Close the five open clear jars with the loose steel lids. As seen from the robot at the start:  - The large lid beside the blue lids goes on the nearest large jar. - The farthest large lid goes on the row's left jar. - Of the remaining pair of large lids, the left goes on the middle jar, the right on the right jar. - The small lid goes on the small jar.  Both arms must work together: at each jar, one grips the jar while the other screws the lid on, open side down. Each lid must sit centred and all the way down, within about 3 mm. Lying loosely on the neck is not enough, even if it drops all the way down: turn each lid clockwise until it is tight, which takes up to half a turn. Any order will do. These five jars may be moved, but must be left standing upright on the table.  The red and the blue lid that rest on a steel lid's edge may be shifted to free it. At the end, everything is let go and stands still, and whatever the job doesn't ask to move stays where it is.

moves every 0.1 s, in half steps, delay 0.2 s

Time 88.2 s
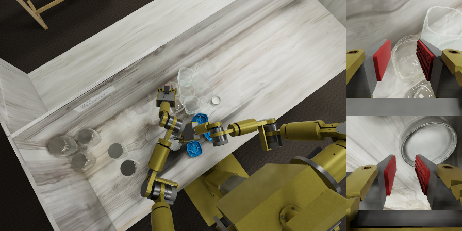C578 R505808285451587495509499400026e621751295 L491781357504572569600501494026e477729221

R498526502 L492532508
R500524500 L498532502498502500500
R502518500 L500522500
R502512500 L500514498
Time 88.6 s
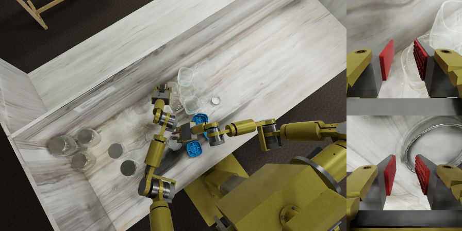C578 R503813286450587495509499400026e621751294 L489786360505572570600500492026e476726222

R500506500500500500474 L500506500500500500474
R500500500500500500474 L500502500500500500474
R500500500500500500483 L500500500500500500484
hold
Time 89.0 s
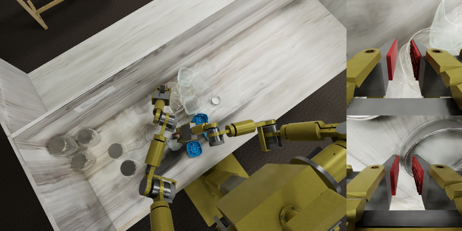C578 R503814286450587495509499400010e621752294 L489788360506572569600500492010e477726223

hold
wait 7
R500486500 L500488500
R500472500 L500476500
R502448506490502504498 L476468486
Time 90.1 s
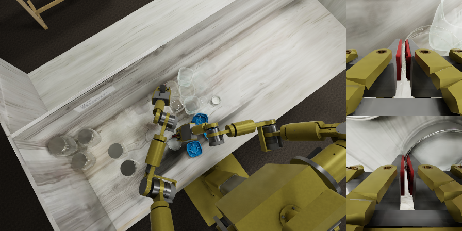C578 R504814286451587495509499400003e621752295 L489788360506572569600500492004e475726222

R504426512482506506498 L452460476500502500497
R510426534460514514498 L414478456500504500497
R512430546438522520498 L388492444502506500497
R520436558430526520498e570516552 L390498424500506502497
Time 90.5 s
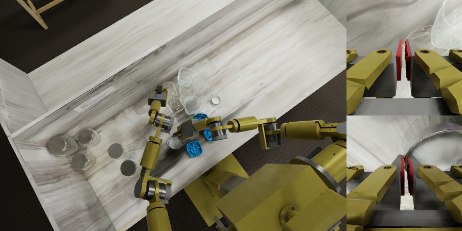C578 R505800288446582483505483402003e625752299 L481780355508572569599500489004e467726217

R518434556430524522498e572514548 L408502406500506500497
R522436562432524522498 L464502388500510500497
R520434560432526522498 L509504376500510500497
R518436558430526522498 L545504378500510500497
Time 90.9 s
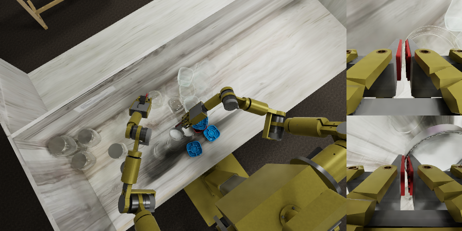C578 R508785299429555457496436423003e637755305 L462780336511572569599501484004e453731201

R518436556430524522498 L555506378498510500497e486552404
R520434558430524520498e532516488 L561504378500510500497e494548406
R520436558430524520498e530518480 L559504380500510500497
R520442556432524520498 L548516400498508500497
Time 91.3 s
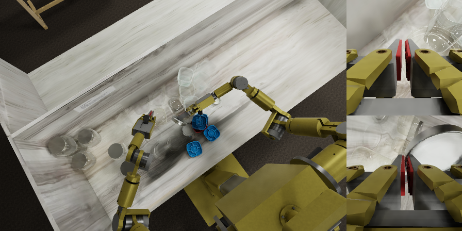C578 R511772309415522452498408460003e643759303 L473780313516572568597500477004e447740182

R518444552436524520498 L540526420500506500497
R512458536454516514498 L522534456
R508474524470510510498e514510486 L506540486
R504488510486504506498e518504502 L500526498
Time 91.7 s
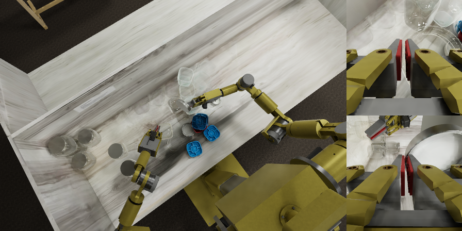C578 R515759320407489464509401506003e647762297 L482784295519572567596501472004e446745167

L500512500
L500506500500500500524
L500502500500500500524
L500500500500500500521
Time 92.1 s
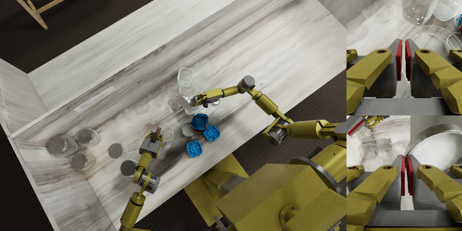C578 R516757322407482468514402516003e649763296 L483788294519571567596501472006e447747164

L500500500500500500506
hold
hold
hold
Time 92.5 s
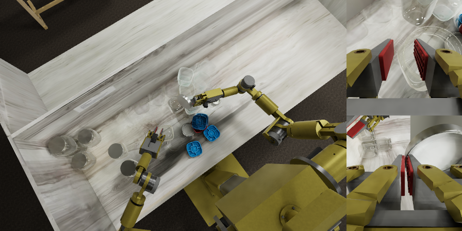C578 R516757322407482468514402516003e649763296 L483788294519571567596501472027e447747164

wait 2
L500486500
L500470500
L512442510506506496540
Re516500512 L522418520514510492540
Re518500514 L540400538526518486540
L558394550534526482527
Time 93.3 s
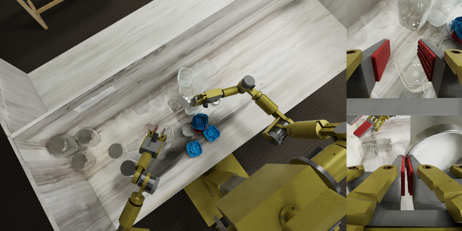C578 R516757322407482468514402516003e649763296 L485781295523569568595499469046e445745166

L560392552536528480515
L560392552536528478507
L560392552536526478500
L560390552536526478500
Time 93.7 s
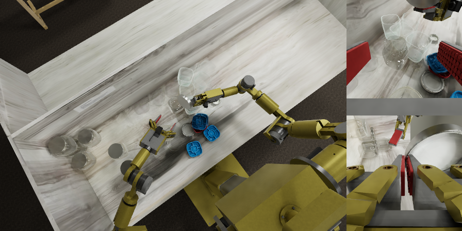C578 R516757322407482468514402516003e651763298 L500755306549543576585497447082e443742169

Re516500512 L552424548526520484500
Re516500512 L544454546516512490500
L532480532508504496500
L522498522
